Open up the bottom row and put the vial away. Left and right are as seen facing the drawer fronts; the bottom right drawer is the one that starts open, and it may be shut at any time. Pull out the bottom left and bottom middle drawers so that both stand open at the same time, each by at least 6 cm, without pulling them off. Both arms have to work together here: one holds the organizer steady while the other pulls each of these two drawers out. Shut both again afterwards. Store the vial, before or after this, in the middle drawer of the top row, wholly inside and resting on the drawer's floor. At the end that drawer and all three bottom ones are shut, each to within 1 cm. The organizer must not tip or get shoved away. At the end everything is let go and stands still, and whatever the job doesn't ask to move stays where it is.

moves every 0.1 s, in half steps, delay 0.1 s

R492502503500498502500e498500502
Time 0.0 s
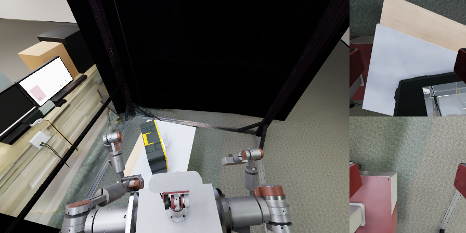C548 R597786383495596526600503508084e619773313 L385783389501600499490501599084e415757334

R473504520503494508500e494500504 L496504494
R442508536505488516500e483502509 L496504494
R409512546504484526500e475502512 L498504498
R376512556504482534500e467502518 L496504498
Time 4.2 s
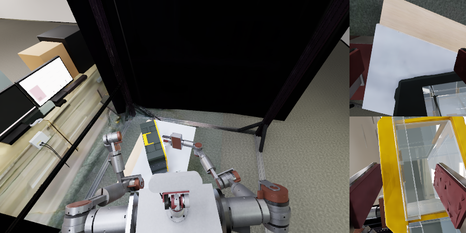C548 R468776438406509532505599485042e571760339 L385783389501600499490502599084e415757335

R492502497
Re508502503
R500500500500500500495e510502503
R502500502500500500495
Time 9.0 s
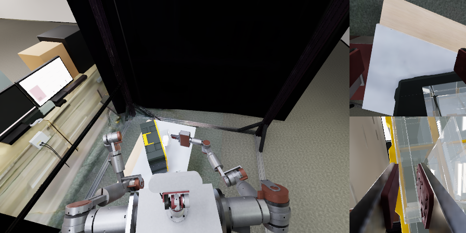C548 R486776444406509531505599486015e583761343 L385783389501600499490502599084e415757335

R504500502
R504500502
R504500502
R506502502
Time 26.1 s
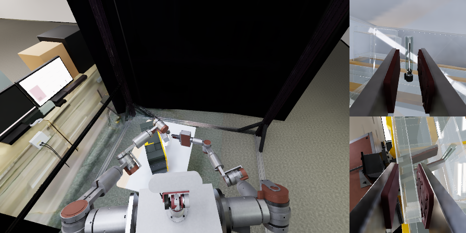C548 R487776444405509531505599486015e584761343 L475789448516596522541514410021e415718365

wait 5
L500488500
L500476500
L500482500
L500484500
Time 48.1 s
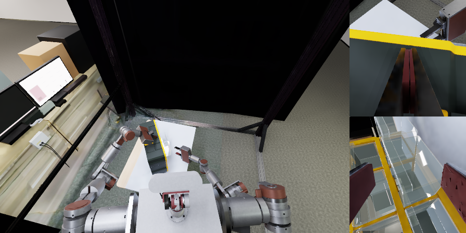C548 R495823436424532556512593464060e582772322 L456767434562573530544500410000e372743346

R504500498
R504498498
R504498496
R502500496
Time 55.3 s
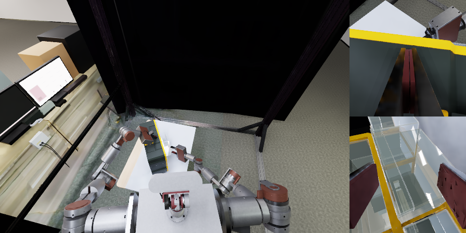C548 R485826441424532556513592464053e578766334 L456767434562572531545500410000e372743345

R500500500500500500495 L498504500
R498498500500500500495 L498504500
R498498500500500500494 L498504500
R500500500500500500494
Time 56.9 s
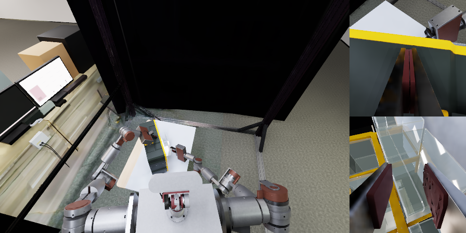C548 R484825442423531556511593464026e577766334 L456767434562572531545500410000e372743345

R500502500500502500494 L498504498
R502504498498500498494 L498504498
R502504498498500498494 L498504500
R502504500500500500495 L498504500
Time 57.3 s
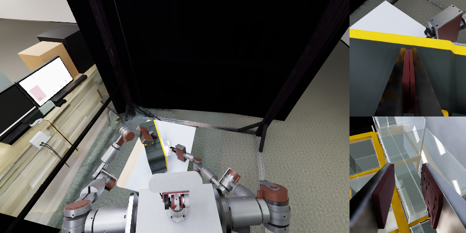C548 R484824442424532556512593464023e577766334 L456767434562572531545500410000e372743345

R502504500500500500495 L498504500
R496504498500500500507 L498504500
R490504495 L498504498
R482502493 L498504498
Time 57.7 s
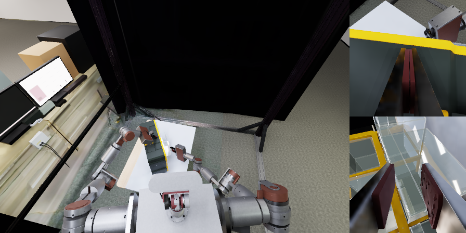C548 R482824441423531556511593465023e576766334 L456767434562572531544500410000e372743345

R479502491 L498504500
R477504490 L498504500
R476504492 L498504498
R482502493 L498504500
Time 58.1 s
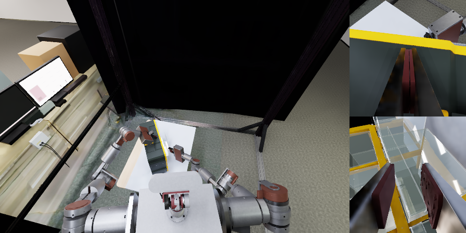C548 R477824440423531556511593465023e572765333 L456767434562572531544500410000e372743345

R486502495498500498500 L498504500
R486504495 L496504498
R486504493 L496502500
R492504495 L498504500
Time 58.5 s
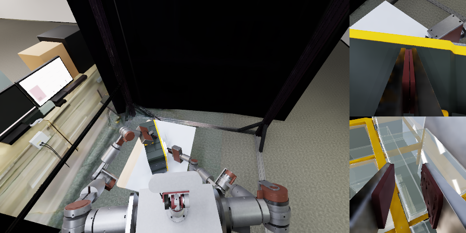C548 R474824439423532556512593464023e570764333 L456767434562572531544500410000e372743345

R492504497 L498504498
R490502495 L498504500
R488502495 L498504500
R492504497 L498504498
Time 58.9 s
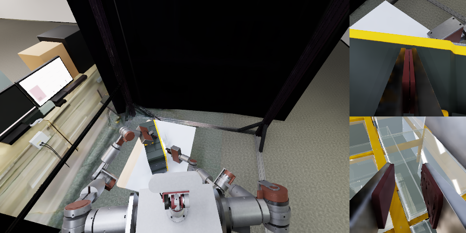C548 R472824438423532556512593464023e568764333 L456767434562572531544500410000e372743345

R492504497 L498504498
R494504496
R494502498 L498504500
R496504498 L498504500
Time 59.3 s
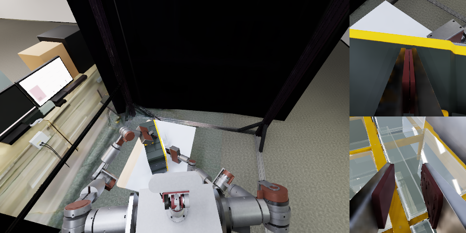C548 R470824437423532556512593464023e566763332 L456767434562572531544500410000e372743345

R496504498
R496504498 L496504500
R496504498 L498504500
R496502498
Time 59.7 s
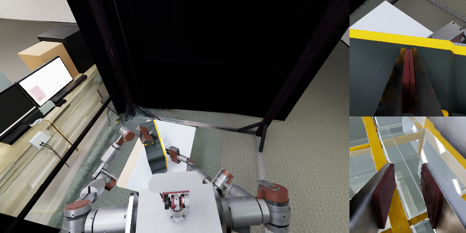C548 R469824437423532556512593464023e565763332 L456767434562572531545500410000e372743345

R496502498
R498504498 L498502498
R500504498 L498504498
R498504500 L498504500
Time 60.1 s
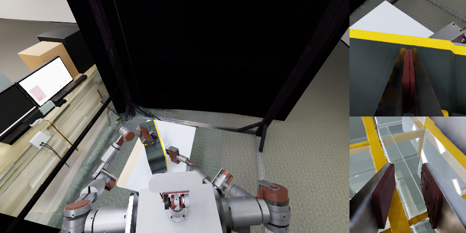C548 R468824437423532556512593464023e564763332 L456767434562572531544500410000e372743345

R496504498
R496502498 L498504500
R498504498 L498504500
R498504498 L498504498
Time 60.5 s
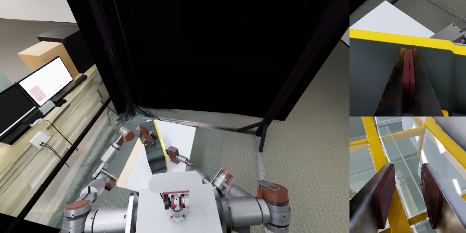C548 R467824436423532556512593464023e563762332 L456767434562572531544500410000e372743345

R498502498 L498504498
R498504498
R500504500 L498504500
L498504500
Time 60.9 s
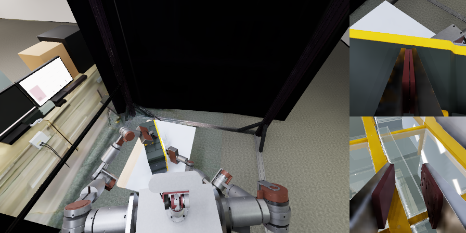C548 R467824436423532556512593464023e563762332 L456767434562572531545500410000e372743345

R502504500 L498504500
R502504500 L498504498
R502504498 L498504498
R502504498
L498504500
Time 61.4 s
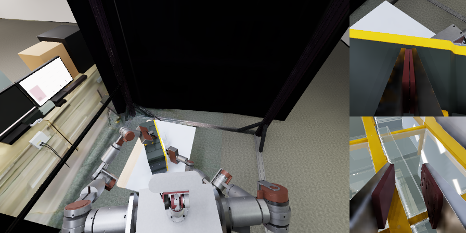C548 R467824436424532556512593464023e563762332 L456767434562572531545500410000e372743345

L498504500
L498504498
hold
L498504500
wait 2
R504502500
R506502500 L498504498
R508504501 L498504498
R508504501
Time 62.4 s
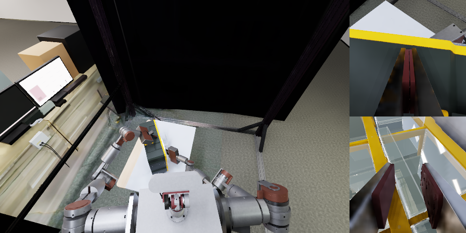C548 R468824437424532556512593464023e564762332 L456767434562572531545500410000e372743345

R512502503 L498504500
R514502503
R520504503 L498504498
R526504506
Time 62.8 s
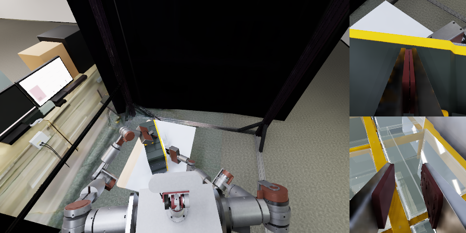C548 R470824437424532556512593464023e566763332 L456767434562572531545500410000e372743345

R528504508 L498504500
R528504508 L498504498
R518504503 L498504498
R516502503 L498504500
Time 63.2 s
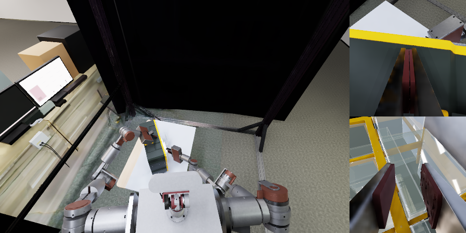C548 R475824439424532556512593464022e571765333 L456767434562572531545500410000e372743345

R518504503 L498504498
R520504505 L498504498
R516502505 L498504500
R516504503 L498504500
